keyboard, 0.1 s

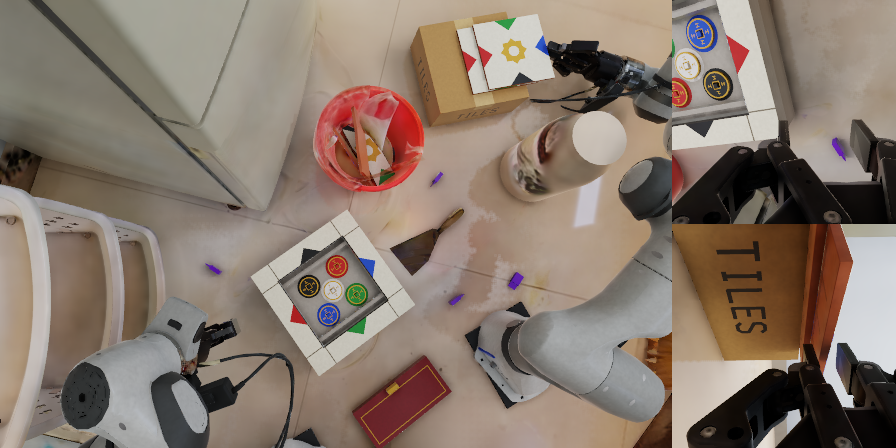R 587 989 565, -94 0 34, 0 -100 1, 20. L -172 843 -100, 23 97 9, -90 25 -35, 48. Camera 1100, 5 99 12, 100 -5 0

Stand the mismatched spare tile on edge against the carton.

R> a8 s2 x1 L> x1
